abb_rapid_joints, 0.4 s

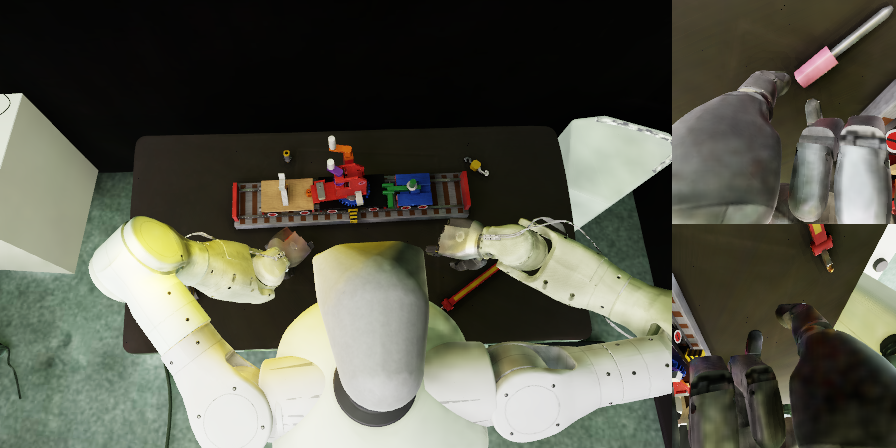R joints 131 -83 -59 129 -130 6 17, 289 -203 161, -1 5 -100, -66 -75 -3, 26, tips -32 -79 199, -27 -109 198, -15 -76 99, 4 -80 92, 22 -87 79. L joints 113 -34 -71 116 -102 -16 -35, 342 147 36, 5 8 -100, 86 -51 0, 28, tips -34 86 194, -32 121 194, -12 79 97, 5 80 91, 24 86 80. Camera 3 52 1301, 32 -1 -95, -7 -100 -1
T_ROB_R: MoveAbsJ [130.9,-83.0,-58.9,129.4,-129.9,5.7,17.1], vmax, fine, tool0;
T_ROB_R: g_MoveTo 26.5;
T_ROB_R: Set_thumb [-31.5,-78.6,198.9];
T_ROB_R: Set_index [-27.5,-109.2,197.9];
T_ROB_R: Set_middle [-15.5,-75.7,99.4];
T_ROB_R: Set_ring [3.7,-80.2,92.1];
T_ROB_R: Set_little [22.1,-87.1,79.0];
T_ROB_L: MoveAbsJ [113.3,-33.7,-70.7,116.2,-102.2,-16.4,-35.1], vmax, fine, tool0;
T_ROB_L: g_MoveTo 28.1;
T_ROB_L: Set_thumb [-34.4,85.7,194.5];
T_ROB_L: Set_index [-32.2,120.9,193.6];
T_ROB_L: Set_middle [-12.3,79.2,97.3];
T_ROB_L: Set_ring [5.3,80.3,91.2];
T_ROB_L: Set_little [24.5,85.6,80.4];

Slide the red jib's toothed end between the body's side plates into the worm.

T_ROB_R: MoveAbsJ [130.2,-87.4,-60.4,127.0,-131.8,3.8,20.4], vmax, fine, tool0;
T_ROB_R: g_MoveTo 29.0;
T_ROB_R: Set_thumb [-31.5,-78.7,198.9];
T_ROB_R: Set_index [-27.4,-109.0,197.8];
T_ROB_R: Set_middle [-15.4,-75.6,99.5];
T_ROB_R: Set_ring [3.8,-80.2,92.2];
T_ROB_L: MoveAbsJ [112.7,-34.9,-69.6,116.2,-103.0,-15.1,-34.6], vmax, fine, tool0;
T_ROB_L: g_MoveTo 29.9;
T_ROB_L: Set_thumb [-34.2,86.1,194.3];
T_ROB_L: Set_index [-32.0,120.3,193.4];
T_ROB_L: Set_middle [-12.2,79.1,97.4];
